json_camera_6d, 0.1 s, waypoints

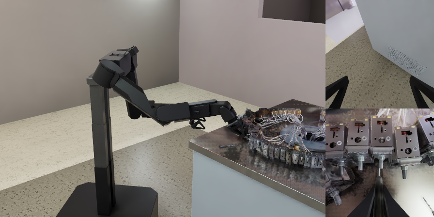R 412 135 1855, 57 81 9, -34 34 -88, 12. L 271 102 2384, 84 52 14, -15 46 -87, 99. Base. Camera 792, 0 -94 -34
{"right": {"position": [0.412, 0.135, 1.855], "rotation": [0.745, -0.471, -0.472, -0.342, 0.338, -0.877], "gripper": 0.012}, "left": {"position": [0.271, 0.102, 2.384], "rotation": [0.521, -0.715, -0.466, -0.145, 0.464, -0.874], "gripper": 0.099}, "base": [0.000, 0.000, 0.000]}

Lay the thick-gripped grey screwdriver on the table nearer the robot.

{"right": {"position": [0.404, 0.132, 1.858], "rotation": [0.754, -0.488, -0.441, -0.297, 0.345, -0.890], "gripper": 0.000}, "left": {"position": [0.271, 0.102, 2.384], "rotation": [0.521, -0.715, -0.466, -0.145, 0.464, -0.874], "gripper": 0.099}, "base": [0.000, 0.000, 0.000]}
